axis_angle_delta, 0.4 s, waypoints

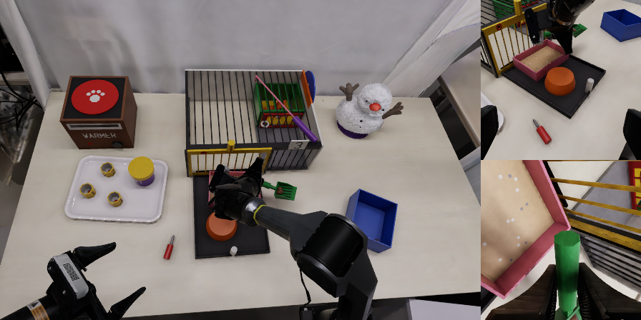R 363 -136 93, 54 -43 -72, 65 -33 68, 16. L 109 158 231, 56 -70 -44, -78 -63 1, 99. Camera 3 3 867, 48 -11 -87, -3 -99 10

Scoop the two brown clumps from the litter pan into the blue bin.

right position: 0.4 -6.1 1.0; rotation: 0.41 -0.11 -0.90 7.4; gripper: 0.0
left position: 0.0 0.0 0.0; rotation: 0.34 0.83 0.45 0.1; gripper: 10.0
